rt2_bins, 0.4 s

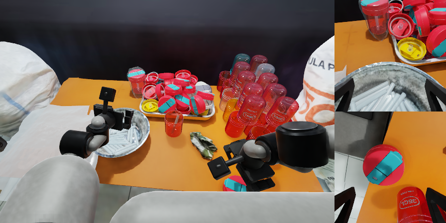R 271 -152 108, 1 -5 -100, 96 27 -1, 89. L 508 242 125, 88 -22 -43, -25 -97 -1, 89. Base. Camera 64 61 580, 70 0 -72, 1 -100 0

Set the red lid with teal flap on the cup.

0 121 120 109 132 129 125 0 128 128 128 128 128 128 2 128 128 128
